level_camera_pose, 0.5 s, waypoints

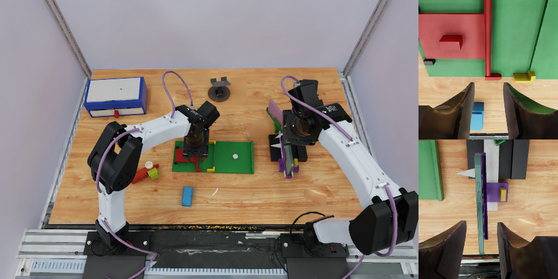R 240 767 463, 3 88 48, 100 -1 -4, 35. L -62 902 478, 1 98 20, 100 0 -5, 30. Camera 958, -2 85 52, 100 2 0
R560692366503588548600499496035 L484726369501598520600500495030

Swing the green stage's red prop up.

R560692366503588548600499496036 L485732371503597523600498495030
